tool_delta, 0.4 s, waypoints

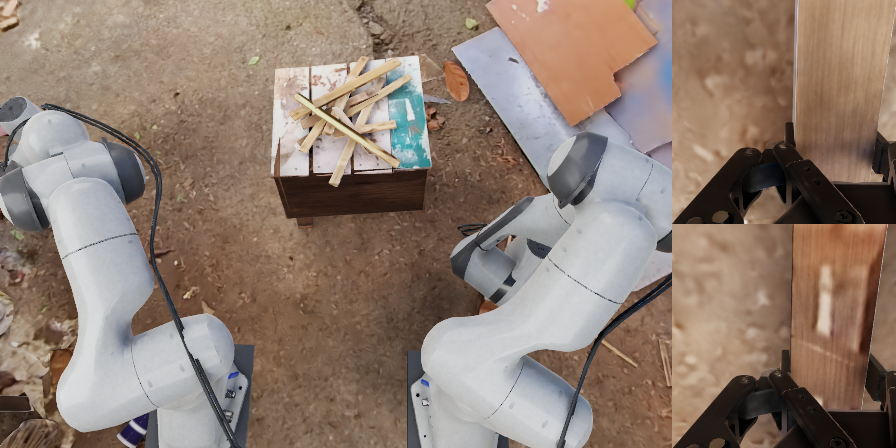R 404 1363 309, 0 100 2, -96 0 28, 56. L -701 1355 593, -1 100 -2, -60 1 80, 53. Camera 1402, 0 95 32, 100 1 0

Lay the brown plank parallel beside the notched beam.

R497497473501500500460 L501499484500500500460
